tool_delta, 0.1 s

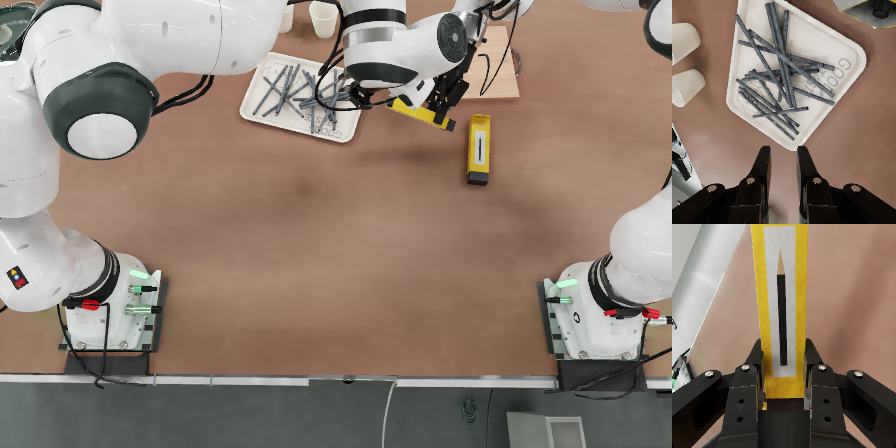R 219 914 605, -31 49 -82, -43 70 58, 30. L 12 810 623, -44 81 39, 7 47 -88, 22. Camera 1028, -1 94 35, 100 1 0

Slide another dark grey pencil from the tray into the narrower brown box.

R500500500500500500470 L477506530485505476501
